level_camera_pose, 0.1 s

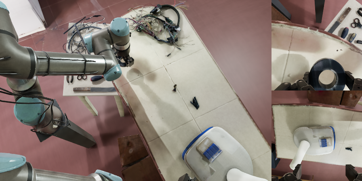R 195 715 -75, 42 87 25, -55 2 84, 87. L -63 1089 535, 0 100 0, -66 0 75, 70. Camera 1149, 0 95 32, 100 0 0
R549679231542587525445502584087 L484772384500600500434500575070

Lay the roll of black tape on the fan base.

L512769370500600500434500575031
